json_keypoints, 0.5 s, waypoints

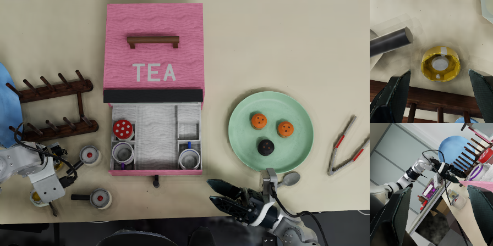R 187 -106 110, 35 89 28, 57 4 -82, 57. L 249 247 28, 15 7 -99, -44 90 0, 58. Camera 93 -53 930, 27 1 -96, 4 -100 0
{"right": {"points": [145.8, -213.3, 75.5, 165.4, -107.5, 141.2, 209.5, -104.6, 78.0]}, "left": {"points": [230.1, 238.3, 146.5, 231.7, 282.1, 28.2, 265.7, 212.4, 28.3]}}

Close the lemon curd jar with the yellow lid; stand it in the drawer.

{"right": {"points": [145.9, -213.4, 75.6, 165.3, -107.6, 141.6, 209.9, -104.7, 77.7]}, "left": {"points": [231.7, 239.5, 133.4, 234.3, 281.5, 15.3, 266.9, 217.1, 15.2]}}
